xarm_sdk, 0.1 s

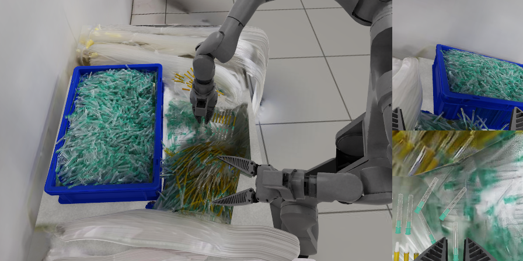R 483 -81 48, -1 0 -100, 99 12 -1, 18. L 360 257 244, 94 0 -35, 11 -94 31, 119. Camera 328 649 1068, 14 -55 -83, -97 -25 0
right.set_servo_cartesian([483.2, -80.9, 47.5, -179.6, 0.0, 96.6])
right.set_gripper_position(131)
left.set_servo_cartesian([359.9, 256.9, 244.4, 138.1, -62.4, 45.3])
left.set_gripper_position(845)

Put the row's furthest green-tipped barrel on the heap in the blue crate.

right.set_servo_cartesian([484.6, -81.7, 46.3, -179.8, 0.1, 96.8])
right.set_gripper_position(127)
